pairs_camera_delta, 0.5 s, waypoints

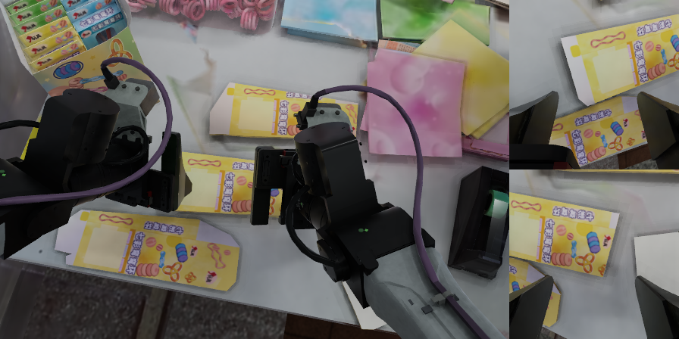R 48 39 656, -25 -27 93, 97 0 26, 87. L -138 11 661, 41 -21 89, 90 22 -37, 87. Camera 697, 0 -39 -92

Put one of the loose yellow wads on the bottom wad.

R: position x=-19 y=-14 z=+6 rotation rx=+2.4 ry=-2.8 rz=-0.3 | L: position x=+12 y=-3 z=+8 rotation rx=+1.3 ry=+0.9 rz=-0.8
